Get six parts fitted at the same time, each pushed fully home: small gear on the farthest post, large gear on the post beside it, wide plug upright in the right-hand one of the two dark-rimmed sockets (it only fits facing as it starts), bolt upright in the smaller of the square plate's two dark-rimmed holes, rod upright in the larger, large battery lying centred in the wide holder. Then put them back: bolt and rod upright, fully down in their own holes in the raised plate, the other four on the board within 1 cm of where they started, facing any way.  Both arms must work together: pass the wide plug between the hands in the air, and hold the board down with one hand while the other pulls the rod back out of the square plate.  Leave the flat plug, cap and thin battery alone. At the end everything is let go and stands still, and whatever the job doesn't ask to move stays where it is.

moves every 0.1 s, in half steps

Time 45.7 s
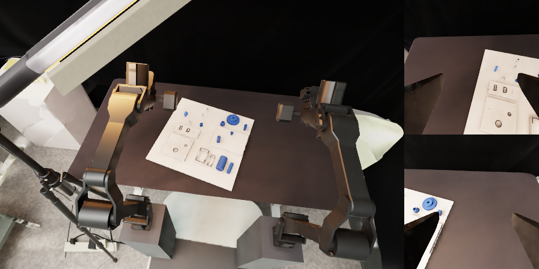C557 R589645370508564576599500489087 L463646382506565576600501491087

R489510497496502500460 L486500499497498499500
R480520493492502502460 L471500498494496501500
R454542485482506506475 L441498497488494500500
R434558478474510508500 L424498496484494500500
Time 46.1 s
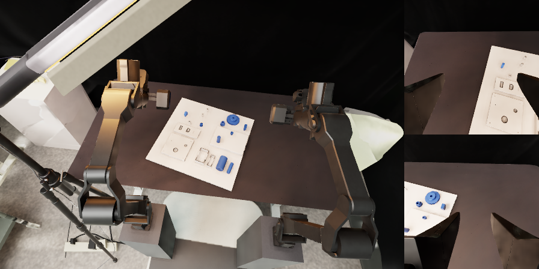C557 R582650368509570571599501487043 L455646381504570572600500494086

R415574473467512507509 L411498494483492498500
R412578472466512508500 L413500493481492499500
R409580470466512508500 L414500494484490500500
R411578470467514510500 L424498496484492500500
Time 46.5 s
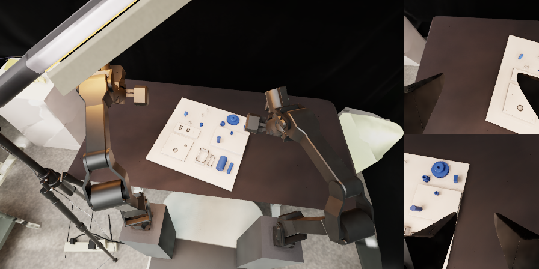C557 R567663363510584554598501479045 L439646380501577564600499500086

R410576471467512510500 L445498497488494500500
R408576472467512510500 L464498498493496500500
R408576472467512510500 L487500501
R407576471467514510500 L496498500
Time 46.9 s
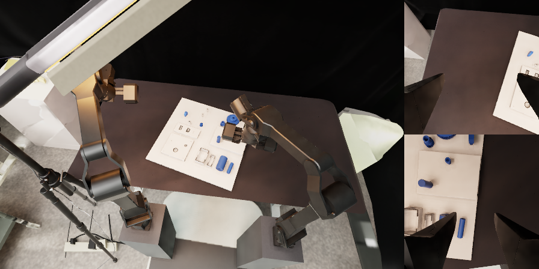C557 R547680356509595530595501469045 L431645380499581559600499503086

R410576471467512510500
R412574472466512508500
R429566476472510507500
R442556483478508506500
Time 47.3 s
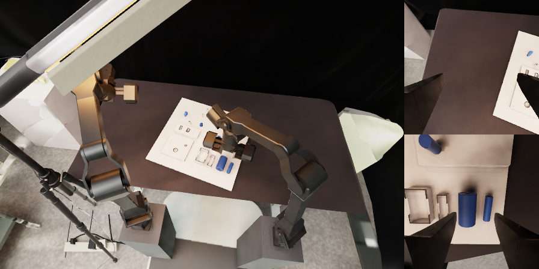C557 R531695351506599508592498462045 L431645380499581559600499503086

R469542490489504504500
R486530496
R497516499
R498506501
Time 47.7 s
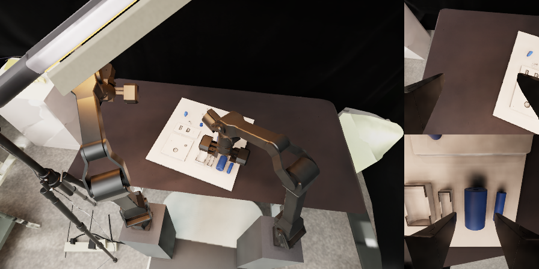C557 R528700350504600505592498461045 L431645380499581559600499503086

hold
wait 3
R498506497
R497516495
R497528495
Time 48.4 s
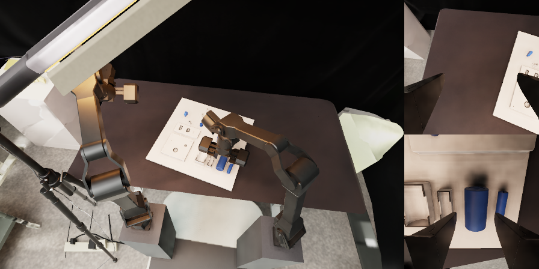C557 R528702350504600505592498461045 L431645380499581559600499503086

R500534500
R502528499
R500520500
R500508500503500501460
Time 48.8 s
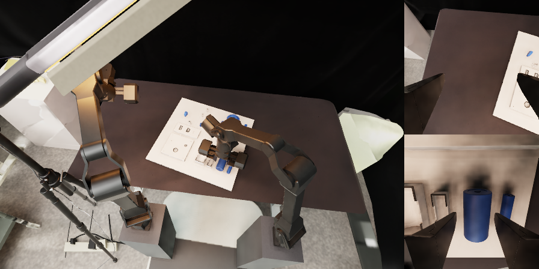C557 R528707350504600505592498461038 L431645380499581559600499503086

R502504499500500500460
R500500500500500500470
R500498500500500500473
R499500498500500500473
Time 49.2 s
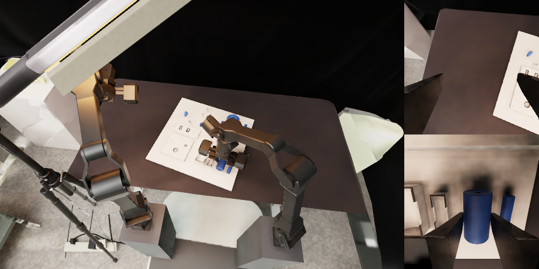C557 R528707350504600506592498461028 L431645380499581559600499503086

R500500500500500500473
R497488502
R494476501
R470470513
R447470521500498500490
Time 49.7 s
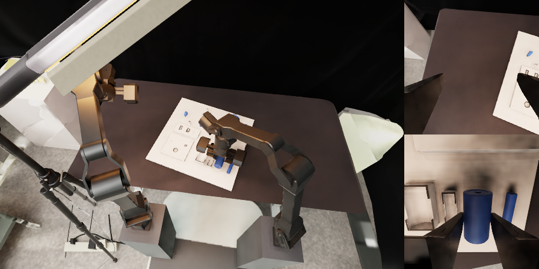C557 R524703351504600506592498461028 L431645380499581559600499503086

R427472530
R421474534500496500490
R434484529
R450492522
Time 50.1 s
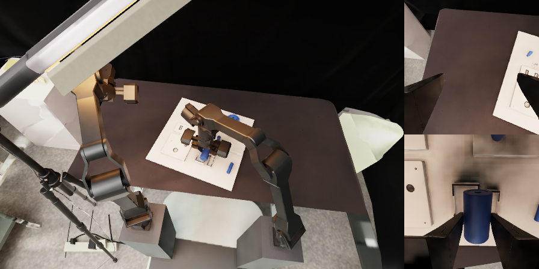C557 R510699357504600506593498463028 L431645380499581559600499503086

R472506512
R487516505
R498514501
R500506500
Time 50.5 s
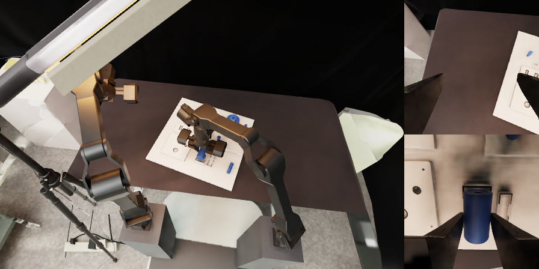C557 R507701359504600506593498463028 L431645380499581559600499503086

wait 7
R500500500
R502504499501500502490
R500506500
R499508498
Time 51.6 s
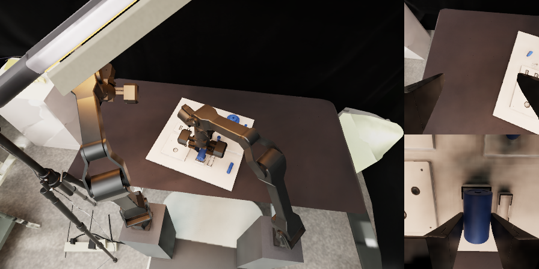C557 R508702358504600506593499463028 L431645380499581559600499503086

R499508498
R499510498
R500510500
R498510501
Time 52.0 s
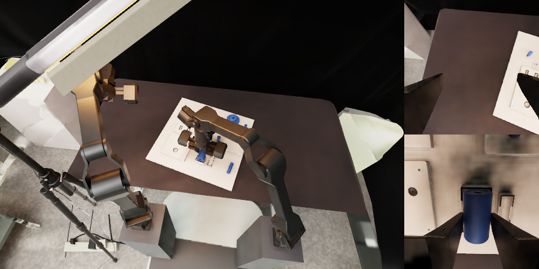C557 R508703358504600506593499463028 L431645380499581559600499503086

R500510500
R500510500
R499510498
R500508500
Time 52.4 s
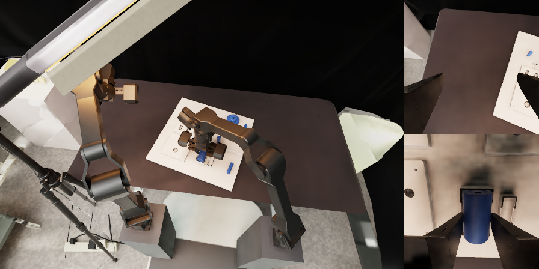C557 R508705358503600506593499463028 L431645380499581559600499503086

R500510500
R500512500
R500508500
hold
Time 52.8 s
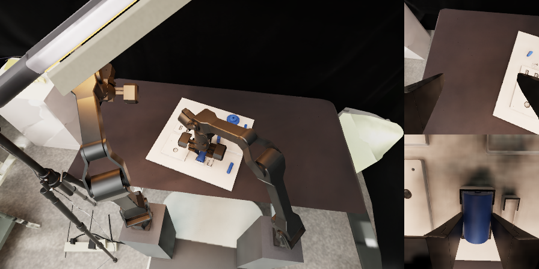C557 R507707358503600506593499463028 L431645380499581559600499503086

hold
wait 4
R500500500500500500517
R499498498500500500517
R499500498500500500516
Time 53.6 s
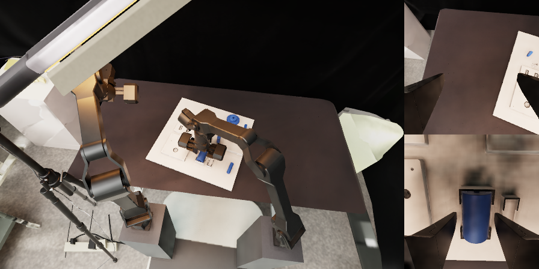C557 R508707358504600506593499463044 L431645380499581559600499503086

hold
hold
hold
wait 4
R502488499
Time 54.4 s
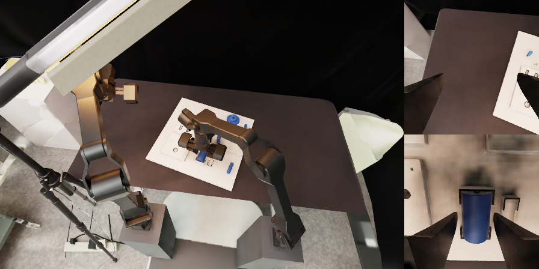C557 R508707358503600506593499463043 L431645380499581559600499503086

R503472501500498500500
R511464512510484501500
R520466523519472501500
R533472537532454500486
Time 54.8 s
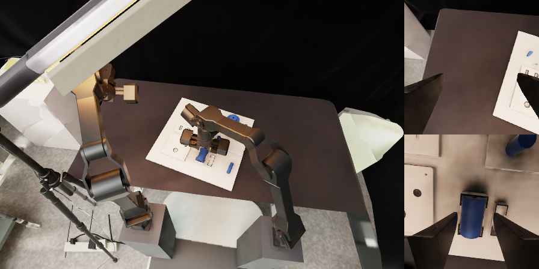C557 R511700362501599515597503475038 L431645380499581559600499503086

R539474544539442500486
R544478548542438501500
R544476548542438501506
R540478546541442499500
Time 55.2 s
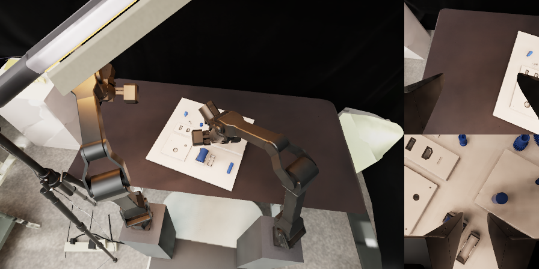C557 R519696372488591540598505519028 L431645380499581559600499503086

R536480542537446500500
R527488531529458502500
R520496523522466501500
R511510512512482500500
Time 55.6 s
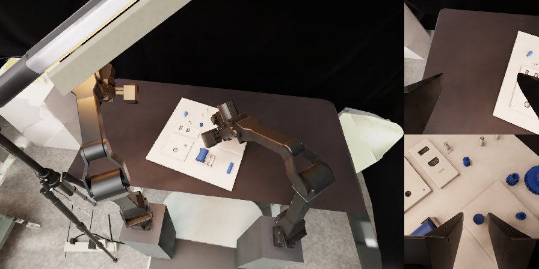C557 R524694378474583550589501546028 L431645380499581559600499503086

R504520502504492500500
R499516498
R500508500
hold
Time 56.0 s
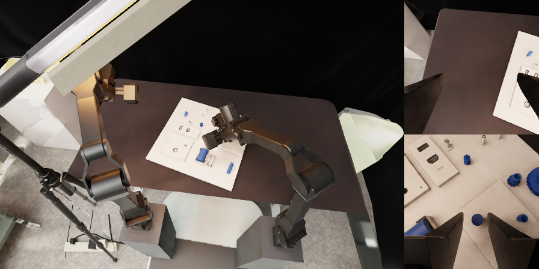C557 R524696378472582550588501547028 L431645380499581559600499503086

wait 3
R502510499
R503520501
R503530501
R503534501
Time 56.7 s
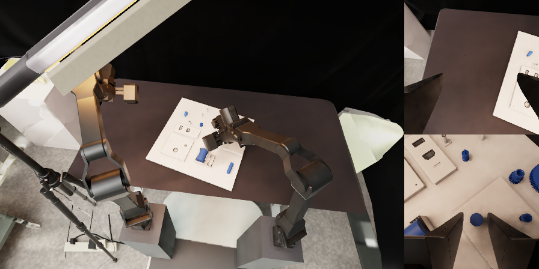C557 R525700378473582550588501547028 L431645380499581559600499503086

R502526499
R500518500
R500510500500502500472
R500504500500502500472
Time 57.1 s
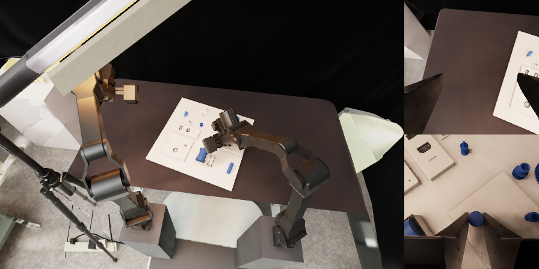C557 R525703378473582550588501547014 L431645380499581559600499503086

R500500500500500500486
R502500499500500500488
R501502497500500500488
R500500500500500500488
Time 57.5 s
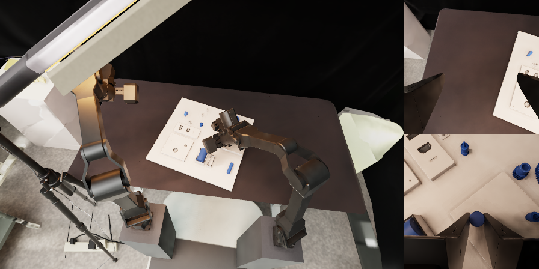C557 R525703378472582550588501547013 L431645380499581559600499503086

hold
hold
hold
hold
R500488500
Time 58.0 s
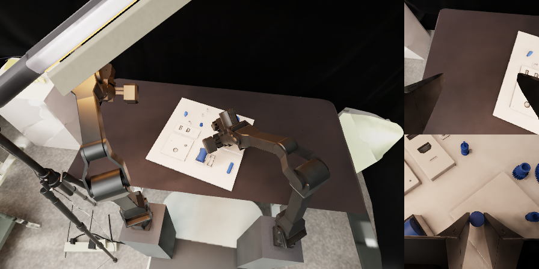C557 R525703378473582550588501547013 L431645380499581559600499503086

R500478500
R500464500
R499458498
R475468493497494499490
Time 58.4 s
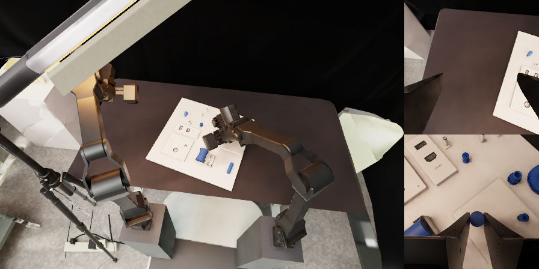C557 R524697378472582550588501547013 L431645380499581559600499503086

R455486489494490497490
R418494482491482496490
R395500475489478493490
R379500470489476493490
